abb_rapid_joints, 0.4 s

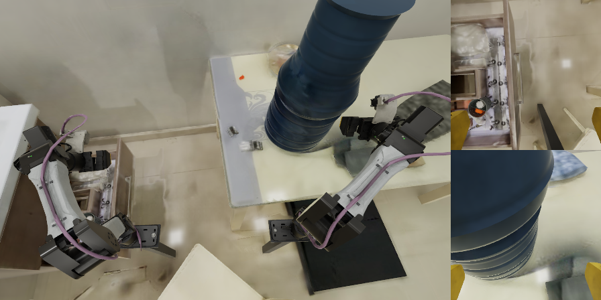R joints -51 69 75 -51 -41 -32, 276 -478 695, 85 -1 -53, -1 -100 0, 94. L joints 34 63 62 -65 14 26, 221 412 576, 46 2 -89, 8 -100 1, 94. Camera -139 -33 1286, 48 -2 -88, -4 -100 0
T_ROB_R: MoveAbsJ [-50.6,68.9,75.4,-50.7,-40.7,-32.4], vmax, fine, tool0;
T_ROB_R: g_MoveTo 94.4;
T_ROB_L: MoveAbsJ [34.0,62.8,61.6,-65.0,13.6,26.5], vmax, fine, tool0;
T_ROB_L: g_MoveTo 94.4;

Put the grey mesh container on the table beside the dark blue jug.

T_ROB_L: MoveAbsJ [47.1,60.6,49.1,-53.9,21.9,38.9], vmax, fine, tool0;
